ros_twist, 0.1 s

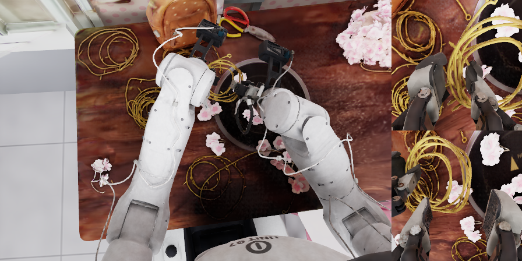R 451 -94 186, 56 17 -81, -32 -86 -40, 63. L 523 -7 152, 38 -27 -88, -59 -81 -1, 21. Camera 227 73 930, 18 -3 -98, -16 -99 0

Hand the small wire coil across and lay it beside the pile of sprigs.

right_twist: {linear: {x: 0.000, y: 0.000, z: 0.000}, angular: {x: 0.00, y: 0.00, z: 0.00}}
right_gripper: {position: 0.063}
left_twist: {linear: {x: 0.000, y: 0.000, z: 0.000}, angular: {x: 0.00, y: 0.00, z: 0.00}}
left_gripper: {position: 0.000}
